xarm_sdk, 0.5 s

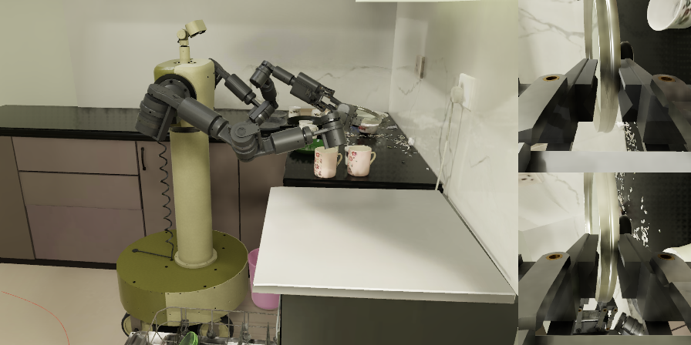R 649 -75 1039, 29 93 -22, -28 -13 -95, 14. L 600 32 1056, 86 -31 -42, -40 13 -91, 15. Camera 480 -1775 1431, -10 93 -34, 99 11 0
right.set_servo_cartesian([648.8, -75.1, 1038.8, -102.8, 12.8, -20.1])
right.set_gripper_position(154)
left.set_servo_cartesian([599.6, 32.4, 1055.8, -114.7, -0.7, -109.4])
left.set_gripper_position(169)

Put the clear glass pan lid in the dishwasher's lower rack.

right.set_servo_cartesian([648.3, -75.8, 1036.1, -103.2, 12.4, -20.1])
right.set_gripper_position(2)
left.set_servo_cartesian([599.4, 33.2, 1055.9, -114.5, 0.1, -109.5])
left.set_gripper_position(432)
